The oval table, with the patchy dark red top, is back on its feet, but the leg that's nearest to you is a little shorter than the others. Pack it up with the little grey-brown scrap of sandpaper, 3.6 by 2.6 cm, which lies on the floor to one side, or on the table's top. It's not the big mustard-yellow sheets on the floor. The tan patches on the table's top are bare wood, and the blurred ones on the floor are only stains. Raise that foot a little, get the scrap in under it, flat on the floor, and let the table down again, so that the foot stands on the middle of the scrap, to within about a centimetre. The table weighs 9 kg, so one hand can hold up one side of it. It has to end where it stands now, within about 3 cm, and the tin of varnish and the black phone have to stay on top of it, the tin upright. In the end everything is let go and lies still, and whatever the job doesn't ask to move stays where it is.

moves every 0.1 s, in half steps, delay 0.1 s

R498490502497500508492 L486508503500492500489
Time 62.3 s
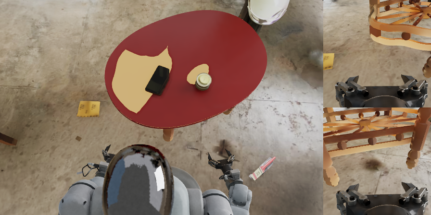C568 R580829323482558580598501521097e563759181 L444831327516561578598499481097e413752186

R497480506493498515492 L475518508500486500489
R501460514492498523486e555496513 L457530514498476500481e503518514
R504452516489498529490e570494519 L445536517498470500487e500524520
R508450517487496529486 L449540515498470500481
R510448519489496531491 L447542513498468498487
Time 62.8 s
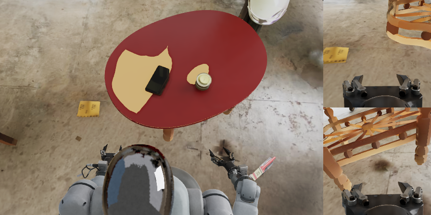C568 R578822324469559575595524521081e573758184 L434837330501561579600499499075e415756189

R514452519489496531486 L445540515498468498480e508532525
R518456518487498531490e582482534 L441538516498468500486e491532533
R518454520487498531486e619440529 L447540517498470500481
R516460517487496527490 L447542515498468498487
R513466515485494528494 L443540514498468500492e508536539
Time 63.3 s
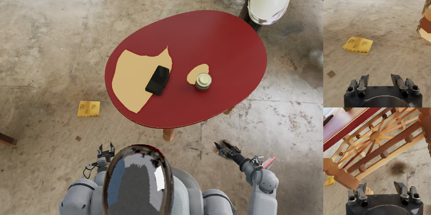C568 R580809330450553568582554519062e592753193 L420846334480562575596498528048e420764195

R512464517485494530500e615406551 L441538514498468500500e490534545
R512466519483494530500e606406560 L445540517496470500500
R510468519483494530500 L447540517498468500500
R506468522485496530500 L445540513498468500500e503536552
R506468524485496530500e567424574 L443544512498468498500e487532557
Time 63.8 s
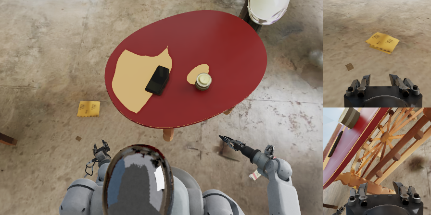C568 R581797335433543560561578513058e617734206 L406855338459564565584498555043e425774206

R501468526485496532500e562422582 L443540518498470500500
R501472528485496530500 L445542515496468500500
R495476529485496530500 L445542513496468500500e497530569
R489476531485496532500e540432605 L443542514498468500500e481526572
R483484530483494530500e530446604 L443540518498470500500
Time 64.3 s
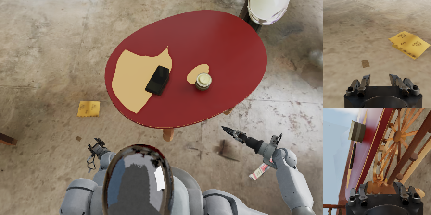C568 R580787343421525555534594505058e629720225 L391865342442565549564499577043e426782221

R482494526481494528500 L447544515496468500500
R474498527483496528500 L443544516498472500500e485516576
R469500529483498528500e506486578 L447544513498480498500e464508568
R471498529484498524500e504480580 L455530508496490502500
R467502531488498517500e503484570 L471526507
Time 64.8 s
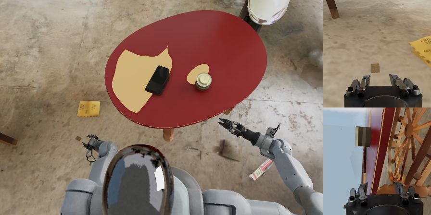C568 R574782350415514551515599499058e633714242 L378875346433566535546499589043e422786238

R467504531489498511500e502488558 L476524506
R464508528491498507500e500494544 L475520506e464494522
R469512517492498503500e499498530 L478514506e462494522
R477512508 L482510506
R484506506 L490512505
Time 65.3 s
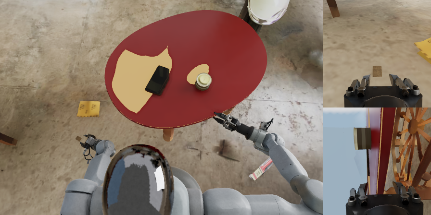C568 R568782357414511550509599494058e633713252 L372879348432566533544500590043e417786244

R485498510 L488510505
R485498510 L486508505e479496512
R485498511 L486508503e477494512
R487496511 L486504505
R493496507 L496504502
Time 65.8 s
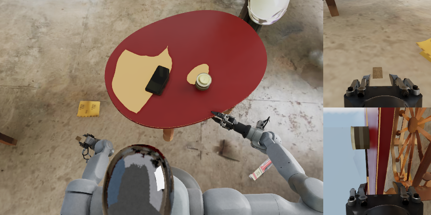C568 R565783359414512550509599493058e633714253 L370882349432566533544500590043e415785246

R496496504
hold
hold
L494504503
L488508503
L490506501
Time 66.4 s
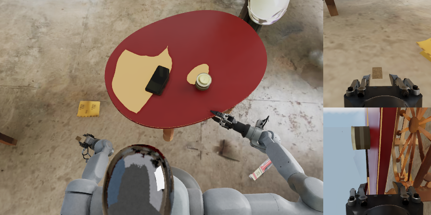C568 R564782359414511550509599493058e633715253 L369883350432566534545500589043e414785247

L490506499
L488506501
L488504501e485496508
L486504501e483496510
L488506501
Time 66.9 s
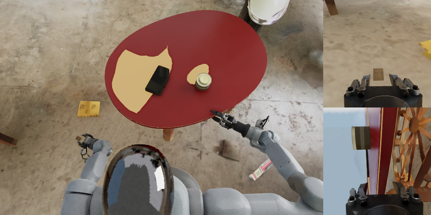C568 R564782359414511550509599493058e633715254 L366884350432566534545500590043e413785249

L492508499
L496510498
L498510500
L500512500
L504514500
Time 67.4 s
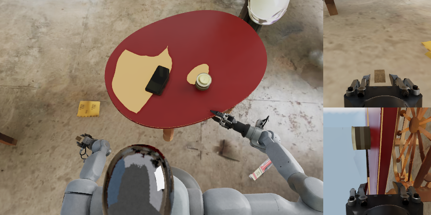C568 R564782359414511550509599493058e633715254 L364886350432565534545500589043e412785251

L506516497
L506516497
L500500500500500500500
L500500500
hold
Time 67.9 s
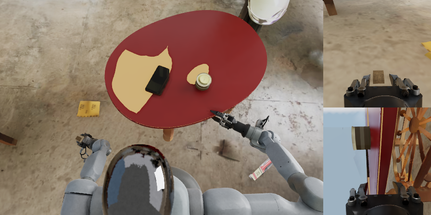C568 R564782359414511550509599493058e633715254 L364887351432565534545500590043e413785252

hold
L500502498500500500471
L500500498500500500471
L500500498500500500479
L500500498500500500491
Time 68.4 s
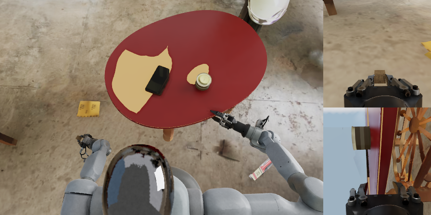C568 R564782359414511550509599493058e633715254 L364887351432565534545500589024e412785252

L500488498500500500491
L500478498500500500491
L502460500
L508448499
L506464501
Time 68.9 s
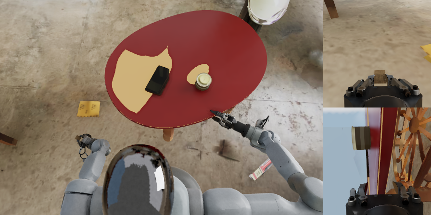C568 R564782359414511550509599493058e633715254 L364882350432565534545501590024e411784249

L504484504
hold
hold
hold
R500500500500500500480 L516498498500508500490
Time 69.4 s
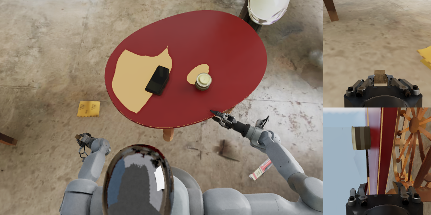C568 R564782359414511550509599493058e633715254 L365878351432565534545500589024e410784246

R500500500500500500480 L532498499500518500490
R500500500500500500460 L558500500500530500490
R500500500500500500465 L572498501500536500490
R500500498500500500475 L552498499500524500490
R500500500500500500483 L550496499500524500490
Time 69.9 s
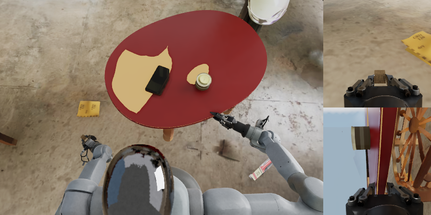C568 R564782359414511550509599493024e632715254 L376878350440565547561500579024e406782239

R500500500500500500483 L565494504500534500490
R500500500500500500483 L552500497500524500490
L552500499500524500490
L567496504502534500490
Re501488506 L550502495500524500490
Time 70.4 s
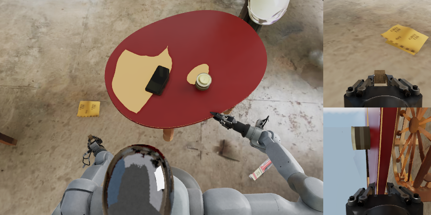C568 R564782359414511550509599493024e633715254 L389877351452564560578500562024e402779234

Re501488506 L552502493498524500490
L568498499500534500490
L550500495500524500490e492492485
L550500495500524500490e493492487
L568498499500532498490
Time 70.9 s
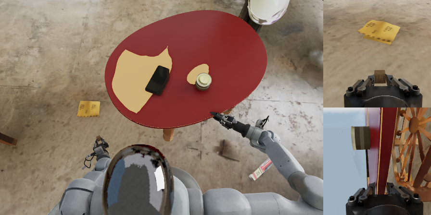C568 R564782359414511550509599493024e633714255 L402877350467564569590501543024e397775230

L550502495498524500490
L550500495500524500490
L568500497500532500490
L550502495500524500490
L552500495500524500490
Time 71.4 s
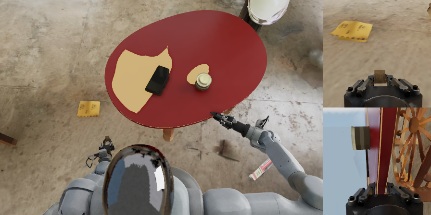C568 R564782359414511550509599493024e633714255 L416878349484565575598501520024e393772230

L564498496500532500490
Re501488506 L550500497500524500490
Re501488508 L550500499500524500490
L568500499500534500490
L548500497500524500490
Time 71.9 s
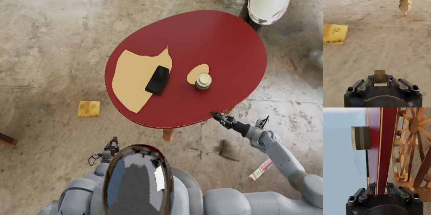C568 R564782359414511550509599493024e633712256 L429878348502565576600501496024e390771232

L548500499500524500490e497500508
L566500498500534500490
L546500500500522500490
L544504498500522500490
L566506494500532500490
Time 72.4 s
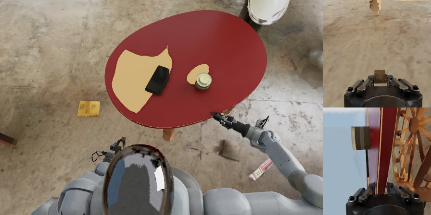C568 R564782359414511550509599493024e633712256 L442878347520565574596501474024e387770236

L544504498500524500490
L544502498500524500490
L562504496498532502490
Re501490506 L546502500500524502490
Re501488506 L546502500500524500490
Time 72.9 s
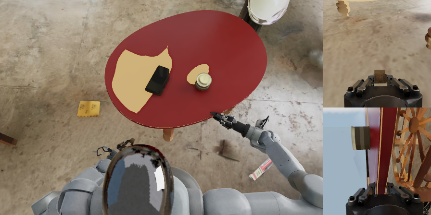C568 R564782359414511550509599493024e633712256 L457878346537565566587501451024e386770242

L560508492498532500490
L544502502500522500490
L544504502500524500490
L564508494500534500490
L544504502502522502490e512510525
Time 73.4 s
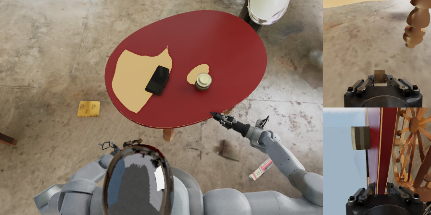C568 R564782359414511550509599493024e633711257 L469879345552565555573500431024e386771250

R498492502 L548506499500522500490
R497486506 L566508494498532500490
R497486506 L547502506500524500490
R497480508 L547506504500512500490
R495476511 L560512496500508502490
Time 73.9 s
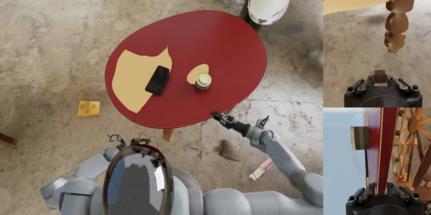C568 R564782359414513549510599492025e633711257 L482879345562565544557501418024e390774258

R495472513 L578506498500508498490
R495472513e501488506 L544504502
R495470515504502504490e501486506 L528508503
R493468515504502504490 L532510503
R494466517507502505490 L544506502
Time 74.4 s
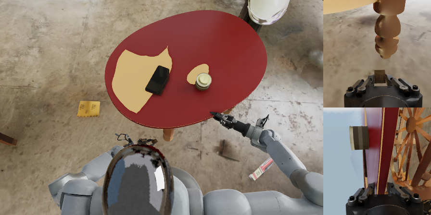C568 R564783359414515549512599491025e633709257 L493881345564565541554500416024e396777261

R494464517507500505490 L532506503
R494462517507500505490 L522508502
R494462517507500505490 L520504504e520510498
R494460519507502505490 L518504502
R494460519507502507490 L516504500
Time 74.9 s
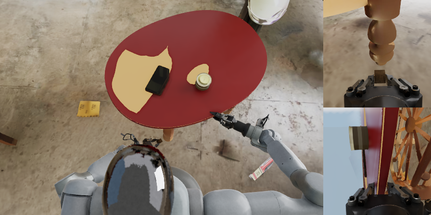C568 R564783359414516549513599490026e633709257 L500882346564565541554501416024e401780262

R494460519509502507490 L514506499
R492458519509502507490 L516504500
R492458519509500507490 L514502503
R492458519507500507490e499490510 L508502501
R494458519507500507490e499490508
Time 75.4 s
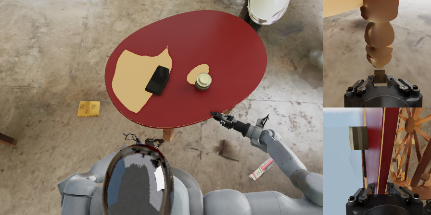C568 R564783359414516549513599490026e633708257 L503883346564565541554500416024e404781262

R494458519509502507490
R494458519509502507490
R492458519509502507490
R492458519509502507490
R494458519509502507490
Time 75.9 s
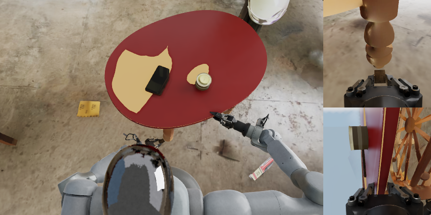C568 R564783359414517549513599490026e633707257 L503883346564565541554500416024e404781263

R494458519507502509490
R492458519507502509490
R492448525507502507490 L502502502
R491440531509502507490 L502504502
R491432533509502509490
R490424537511502509490 L500502500
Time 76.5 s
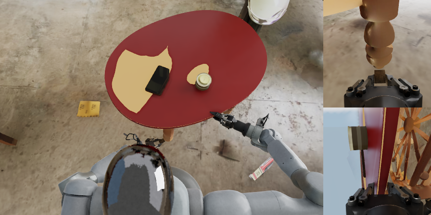C568 R564783359414518548514598488026e633707257 L504884347564565541554500416025e405781263

R488418541513502509490 L502504502
R486414546513502511490 L504506502
R485408548515502513490 L508506503
R485408548515504515490 L511506505
R485410548515504513490 L517504510
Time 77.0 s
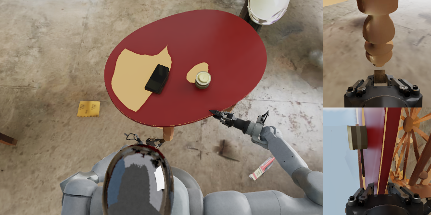C568 R563780361414520547516598487027e633706257 L505885347564565541554500416025e406782264

R484410546513504513490 L519506514
R484410546513502513490 L524506516
R486412546513502513490 L526506516
R486414544513504513490 L525504514
R486414544513504513490 L523504512
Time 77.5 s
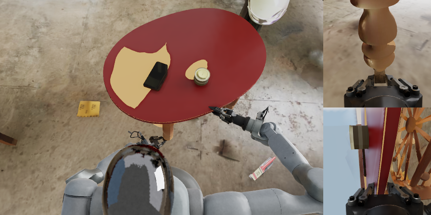C568 R561776364414520547516598487026e633702260 L511886351564565541554501416025e412783267

R486412546515504513490 L517504508
R484412546515502513490 L513502507
R488416541513502513490 L506502503
R490424537513504513490 L504502502
R493430531513504513490 L502502498498502502517
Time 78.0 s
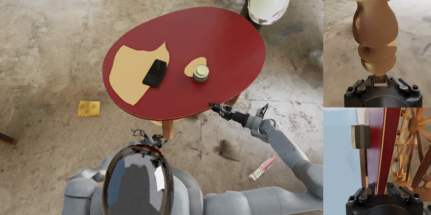C568 R560773367414519547515598487025e632700262 L514886354564565541554501416025e415784269

R493432529513504511490 L502500498500502502517
R493432531513504511490 L493494495500500500514
R493432531513502511490 L485494489500500500505
R494438525513502513490 L462490478
R498444520513502513490 L447482469
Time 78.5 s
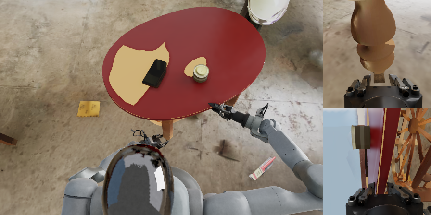C568 R560773367414519548515598488025e632699262 L512886352563566540553501415041e413783268

R500450516513504511490e499488506 L442474465
R500450516511504511490e497486508 L448466465
R500450516511502511490 L461468474
R498448518513502513490 L470474479
R498446520515502513490 L487484491
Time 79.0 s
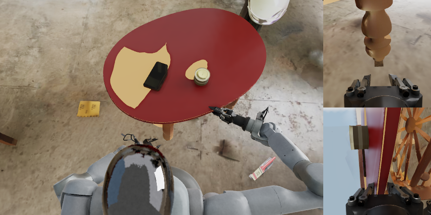C568 R562777364414520548516598487026e632698263 L500880344563566540553501415041e400779261

R498446522513504513490 L494494497
R498446522513504513490
R498448520513504513490e497490514
R498450520513502513490e496488517
R498450520511502513490
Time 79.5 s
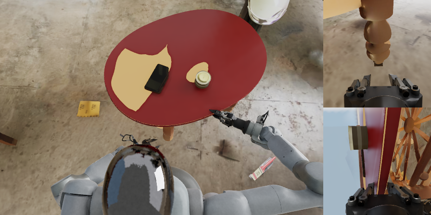C568 R563781361414520548516598487027e632698265 L499879343563566541553501415041e398778260

R498460518513502513490
R499474512513504513490
R502494504511502511514
R505514493509502507508e491508531
R505520493504500502531
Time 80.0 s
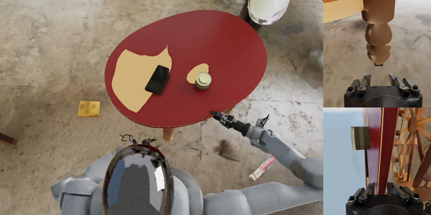C568 R564781360414511550509599493030e631699268 L499879343563566541553501415041e398778260

R503528486496500498524
R519512484498502498517
R532504479498506500500
R549498471498510500500
R551494469500510500500
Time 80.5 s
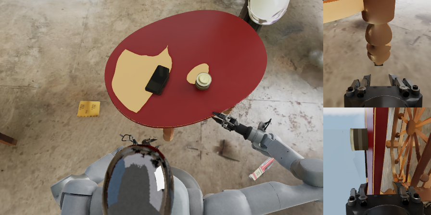C568 R568784357415511552509599494056e631700268 L499879343563566541553501415041e398778260

R547494471500508500500
R530496481
R521490488498504502500
R519484488498504500500
R517484488
